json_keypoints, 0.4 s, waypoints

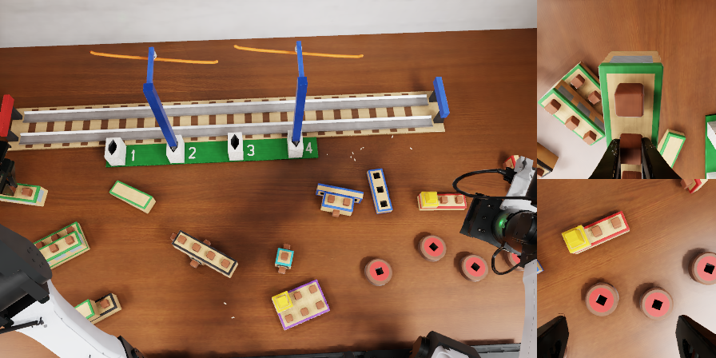R 222 -354 185, 35 -16 -92, -42 -91 0, 67. L 328 474 161, -3 -2 -100, 98 -18 -2, 14. Camera 29 22 899, 37 -1 -93, -4 -100 0
{"right": {"points": [180.2, -334.1, 295.2, 240.6, -314.5, 184.6, 204.2, -393.0, 184.6]}, "left": {"points": [331.1, 476.5, 281.4, 344.5, 470.7, 161.1, 311.3, 476.9, 161.8]}}

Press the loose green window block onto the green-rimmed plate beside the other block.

{"right": {"points": [180.2, -334.3, 295.2, 240.4, -314.9, 184.6, 204.5, -392.6, 184.5]}, "left": {"points": [276.3, 455.4, 252.8, 285.1, 458.4, 132.8, 266.9, 450.1, 132.9]}}
